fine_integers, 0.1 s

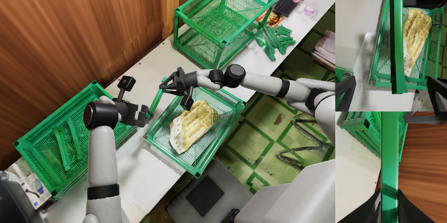R 507 -55 202, 60 69 -42, 36 23 90, 20. L 481 72 219, -15 -60 -78, -85 -32 41, 90. Camera 216 195 861, 29 -27 -92, -68 -73 0
50749,-5522,20184,9791,21997,14803,1967,48056,7222,21943,21266,-12938,2612,9000

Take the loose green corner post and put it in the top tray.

50937,-5288,20180,9782,21944,14669,0,47764,6658,21006,21293,-12911,2512,8997
